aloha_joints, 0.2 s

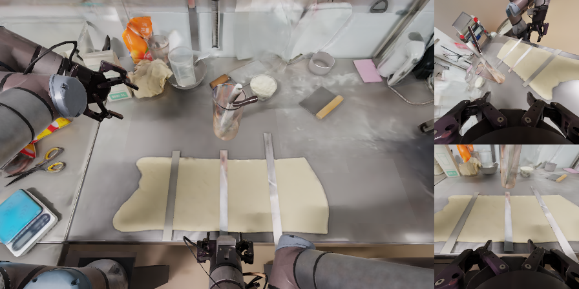R joints 159 -87 152 -169 -125 -113, 136 -20 44, 60 -2 -80, -2 -100 1, 87. L joints 85 -92 117 -121 -134 -48, 460 242 251, 5 -69 -72, -65 53 -55, 87. Camera 74 5 753, 46 -1 -89, 0 -100 1
[1.490, -1.613, 2.033, -2.119, -2.336, -0.835, 0.99, 2.777, -1.511, 2.654, -2.956, -2.179, -1.975, 0.99]

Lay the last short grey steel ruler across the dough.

[1.490, -1.613, 2.033, -2.119, -2.336, -0.835, 1.00, 2.757, -1.544, 2.632, -2.899, -2.157, -1.993, 1.00]
